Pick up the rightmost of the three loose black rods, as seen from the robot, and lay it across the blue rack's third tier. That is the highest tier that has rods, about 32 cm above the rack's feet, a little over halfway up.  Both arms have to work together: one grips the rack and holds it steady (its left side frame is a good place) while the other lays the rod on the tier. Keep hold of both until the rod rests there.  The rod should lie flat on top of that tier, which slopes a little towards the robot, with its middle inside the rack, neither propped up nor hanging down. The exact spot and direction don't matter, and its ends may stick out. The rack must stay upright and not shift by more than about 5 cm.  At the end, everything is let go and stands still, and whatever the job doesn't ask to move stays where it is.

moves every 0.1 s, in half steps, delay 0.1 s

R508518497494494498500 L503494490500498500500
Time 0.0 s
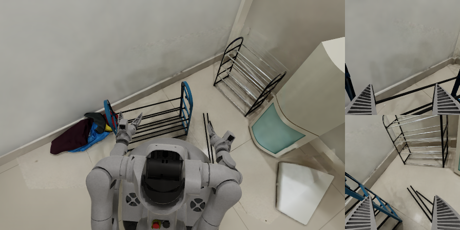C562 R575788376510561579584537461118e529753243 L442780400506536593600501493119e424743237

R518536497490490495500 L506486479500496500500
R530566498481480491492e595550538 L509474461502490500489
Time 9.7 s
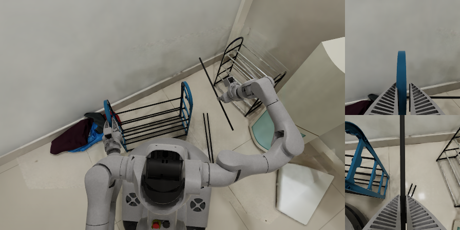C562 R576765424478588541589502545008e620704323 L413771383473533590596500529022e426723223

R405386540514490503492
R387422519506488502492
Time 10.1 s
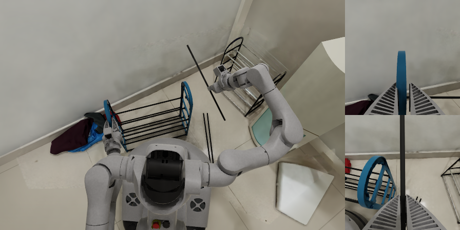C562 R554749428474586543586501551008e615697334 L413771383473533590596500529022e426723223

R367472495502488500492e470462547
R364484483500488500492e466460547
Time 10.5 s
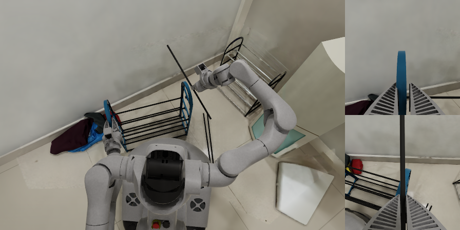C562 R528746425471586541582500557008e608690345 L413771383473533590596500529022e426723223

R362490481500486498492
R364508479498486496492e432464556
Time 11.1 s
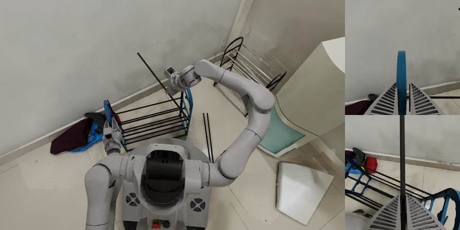C562 R494757421472590534575499566008e587687360 L413771383473533590596500529022e426723223

R471630492485498489492e442540525
R486634495485498489492e447544518
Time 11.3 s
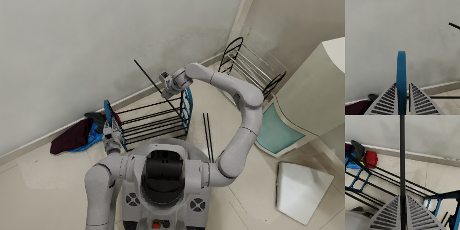C562 R491771421476593529575499566008e581691363 L413771383473533590596500529022e426723223

R490628501485500489492
R494634496485500489492
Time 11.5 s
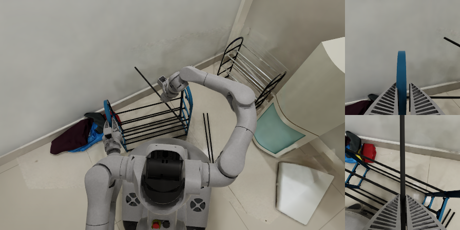C562 R491784422479595525575499566008e576696364 L413771383473533590596500529022e426723223

R496636494485498489492
R495622490485498489492
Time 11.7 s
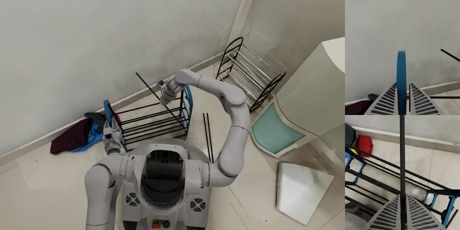C562 R491797423483596521575499566008e569701365 L413771383473533590596500529022e426723223

R493604491487498491492
R493580493491498493492
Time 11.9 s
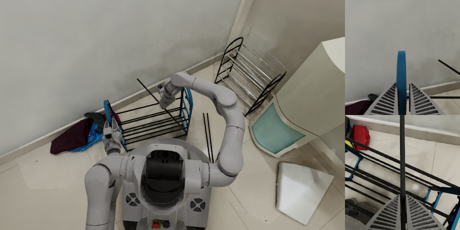C562 R491807423486598517575499566008e563706365 L413771383473533590596500529022e426723223

R495564490492500495492
R495542492494500496492
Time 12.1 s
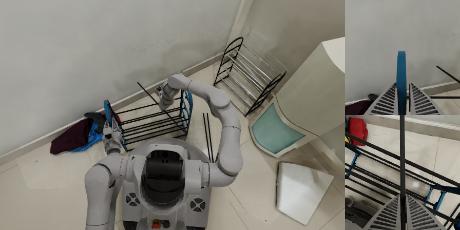C562 R490814423488598514575500566008e558709365 L413771383473533590596500529022e426723223

R497528492
R500516494
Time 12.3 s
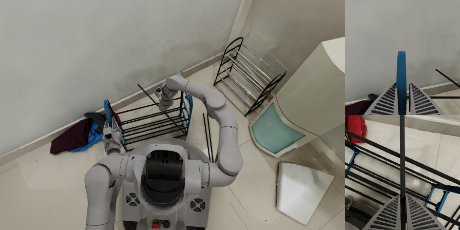C562 R490817422489598513575500566008e556710365 L413771383473533590596500529022e426723223

R500508496
hold
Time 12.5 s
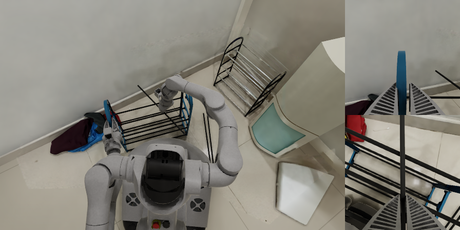C562 R490817422489598513575500567008e555711365 L413771383473533590596500529022e426723223

hold
hold
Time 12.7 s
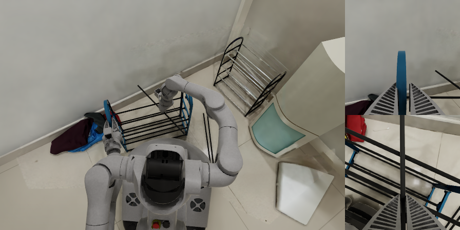C562 R490818422489599513575500566008e555711364 L413771383473533590596500529022e426723223

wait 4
R500504498
R500506498
R500508498498500498492
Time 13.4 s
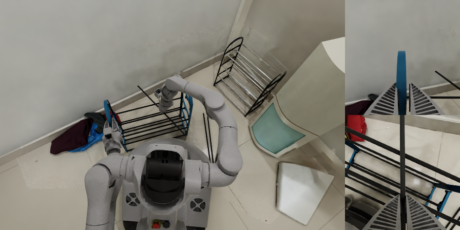C562 R490818422489599513575500567008e555711364 L413771383473533590596500529022e426723223

R498508498
R498508496
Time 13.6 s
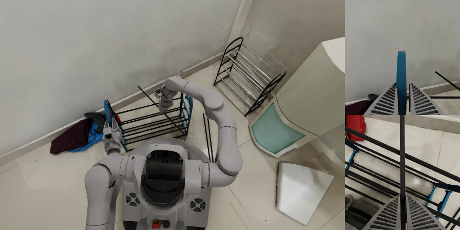C562 R490819422489599512575500566008e554712364 L413771383473533590596500529022e426723223

R500508496e500490502
R502508498e502488504
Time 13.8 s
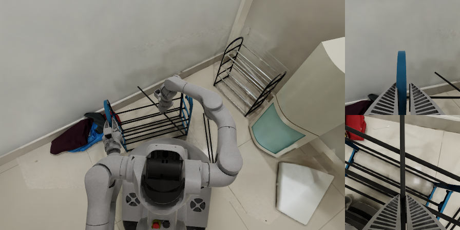C562 R491821421490599511575500567008e553711364 L413771383473533590596500529022e426723223

R500500500
R500500500
